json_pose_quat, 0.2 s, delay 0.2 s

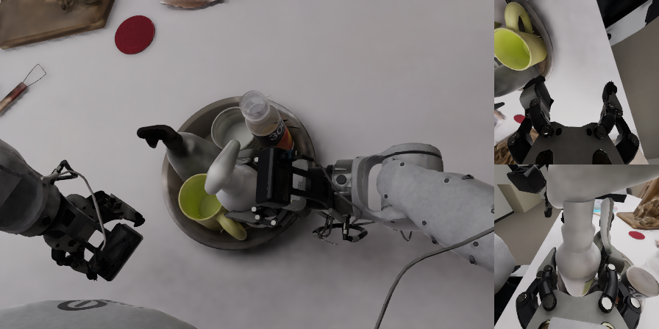R 307 -3 176, 0 100 -5, 100 0 0, 74. L 225 184 149, -13 -22 -97, -86 51 0, 96. Camera 130 -225 859, 29 27 -92, 8 -96 -26
{"right": {"position": [0.307, -0.003, 0.176], "rotation": [0.487, -0.511, -0.513, -0.488], "gripper": 0.074}, "left": {"position": [0.225, 0.184, 0.149], "rotation": [0.113, 0.491, -0.862, 0.065], "gripper": 0.096}}

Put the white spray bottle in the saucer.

{"right": {"position": [0.311, 0.005, 0.142], "rotation": [0.487, -0.513, -0.513, -0.486], "gripper": 0.050}, "left": {"gripper": 0.098}}
